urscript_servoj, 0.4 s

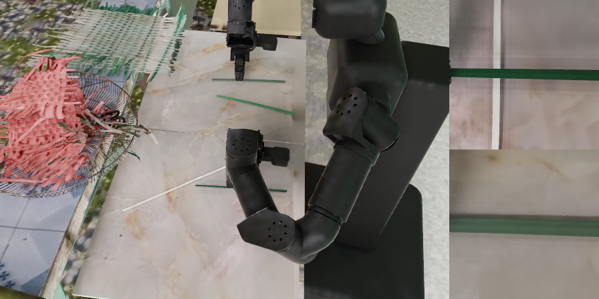R joints 58 -123 -20 -106 41 -39 27, 337 -359 35, 0 0 -100, -9 100 0, 37. L joints -41 57 -71 -127 -35 -21 -88, 278 153 31, 0 1 -100, -5 100 1, 6. Camera 225 899 1110, 9 -63 -77, -99 -13 0
servoj([1.0175, -2.1466, -0.3546, -1.8537, 0.7207, -0.6844, 0.4698]) # right
rq_move(165) # right
servoj([-0.7075, 0.9951, -1.2316, -2.2098, -0.6094, -0.3617, -1.5280]) # left
rq_move(241) # left

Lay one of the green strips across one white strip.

rq_move(167) # right
servoj([-0.7399, 0.9926, -1.3043, -2.1887, -0.6338, -0.3485, -1.4806]) # left
rq_move(165) # left
